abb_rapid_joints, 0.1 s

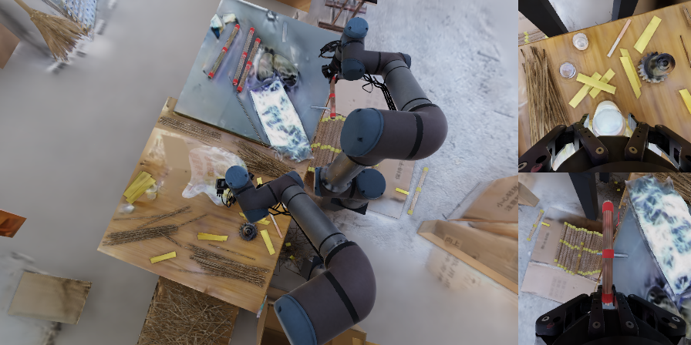R joints 15 -85 115 -119 -90 -1, 247 -629 554, 0 1 -100, 96 28 0, 21. L joints 48 -75 117 -131 -90 -25, 460 -32 479, 0 0 -100, 28 96 0, 80. Camera 330 110 1631, 8 -21 -98, -94 -33 0
T_ROB_R: MoveAbsJ [14.5,-84.5,114.6,-119.3,-89.9,-1.3], vmax, fine, tool0;
T_ROB_R: g_MoveTo 20.8;
T_ROB_L: MoveAbsJ [48.2,-75.4,117.1,-131.0,-90.1,-25.0], vmax, fine, tool0;
T_ROB_L: g_MoveTo 79.7;

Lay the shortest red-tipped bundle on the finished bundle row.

T_ROB_R: MoveAbsJ [0.1,-87.0,122.6,-125.2,-89.9,-11.3], vmax, fine, tool0;
T_ROB_R: g_MoveTo 0.1;
T_ROB_L: g_MoveTo 79.5;
